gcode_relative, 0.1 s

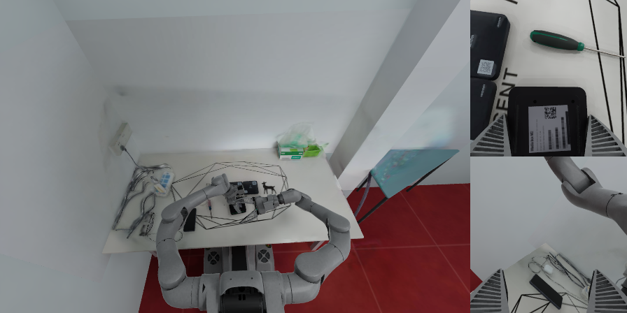R 399 -2 225, -19 97 -16, 76 24 60, 117. L 546 -7 33, 5 -28 -96, -99 -16 0, 105. Camera -86 7 1258, 66 -1 -75, -3 -100 -2

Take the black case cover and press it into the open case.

T1 G91 G1 X0.0 Y0.0 Z0.0 A0.0 B0.0 C0.0 S119.8
T2 G91 G1 X0.4 Y-0.3 Z-1.2 A0.0 B0.0 C0.0 S89.8
